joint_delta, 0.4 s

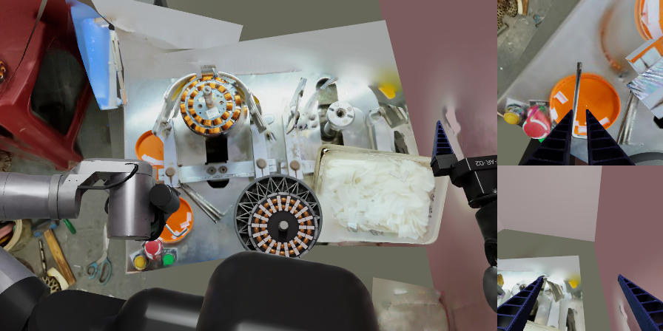R joints 4 -37 -29 -138 -59 57 -94, 438 -312 280, 93 26 -27, 28 -96 2, 103. L joints -48 75 -65 -139 61 78 -51, 208 215 30, 2 4 -100, 88 -48 0, 19. Camera 136 16 1036, 21 4 -98, 17 -98 0

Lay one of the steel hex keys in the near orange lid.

L507491492508484499500515
